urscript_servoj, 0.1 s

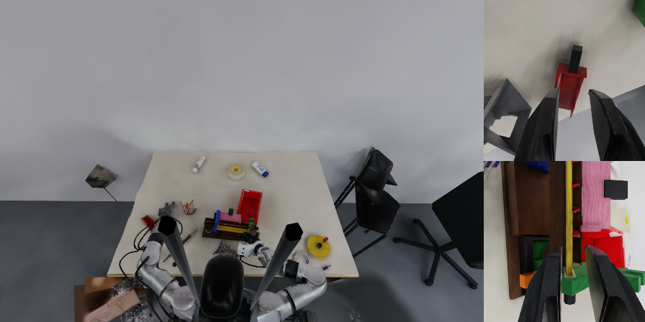R joints -72 -78 70 -46 32 36 -7, 291 -53 131, 68 54 -50, 64 -11 76, 15. L joints -93 76 -103 32 25 -24 -57, 304 376 64, 13 50 -86, -80 57 21, 24. Camera -49 -47 1061, 65 3 -76, 6 -100 1
servoj([-1.2520, -1.3657, 1.2287, -0.7988, 0.5610, 0.6286, -0.1165]) # right
rq_move(207) # right
servoj([-1.6152, 1.3235, -1.7958, 0.5618, 0.4412, -0.4198, -0.9889]) # left
rq_move(181) # left

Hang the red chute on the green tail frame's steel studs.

rq_move(206) # right
servoj([-1.5833, 1.3493, -1.8169, 0.4405, 0.5146, -0.3198, -0.9657]) # left
rq_move(182) # left
